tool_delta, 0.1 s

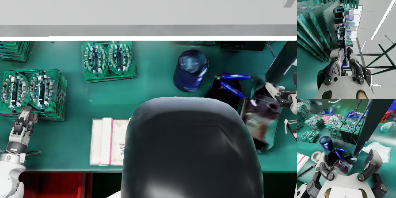R 382 915 444, -26 29 92, 96 -2 27, 120. L -377 1081 410, 14 0 99, 0 -100 0, 4. Camera 1194, 0 92 38, 100 0 0

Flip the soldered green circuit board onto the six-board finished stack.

L500501500504500500512
